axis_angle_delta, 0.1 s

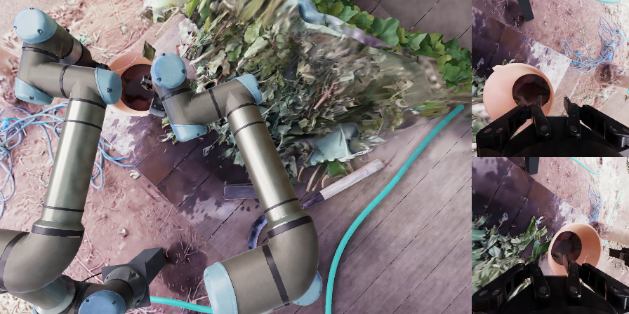R 631 38 219, 12 24 -96, 41 87 27, 53. L 724 237 222, 0 0 -100, 42 91 0, 53. Camera 350 -148 1195, 6 -1 -100, -13 -99 0

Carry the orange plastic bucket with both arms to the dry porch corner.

right position: 0.1 0.0 -0.3; rotation: -0.74 0.32 -0.59 0.1; gripper: 5.2
left position: 0.1 -0.1 -0.2; rotation: 0.37 -0.55 -0.75 0.2; gripper: 5.2
